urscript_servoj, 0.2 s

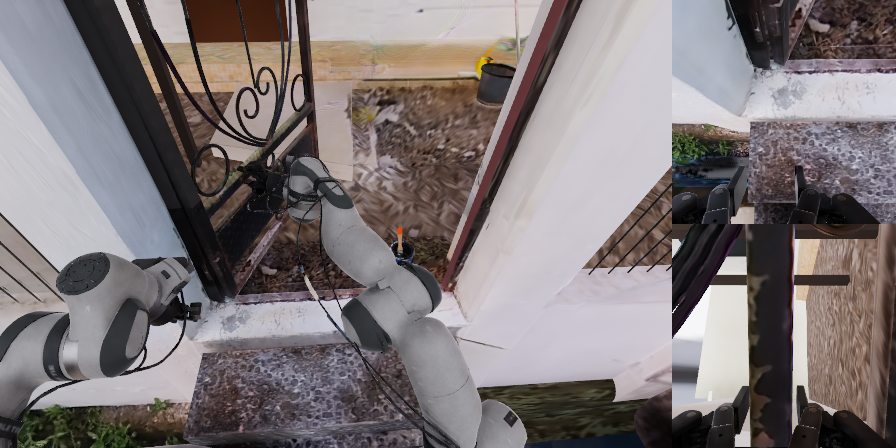R joints 32 42 -6 -62 111 141 -23, 777 225 501, 44 90 0, 0 0 -100, 46. L joints 0 -64 0 -154 0 108 -1, 304 309 424, 31 0 -95, 0 -100 0, 47. Camera -83 -32 1122, 70 -5 -71, -6 -100 0
servoj([0.5639, 0.7388, -0.1008, -1.0773, 1.9437, 2.4535, -0.3958]) # right
rq_move(123) # right
servoj([0.0015, -1.1172, -0.0033, -2.6956, -0.0040, 1.8867, -0.0115]) # left
rq_move(120) # left

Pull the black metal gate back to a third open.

rq_move(238) # right
rq_move(122) # left
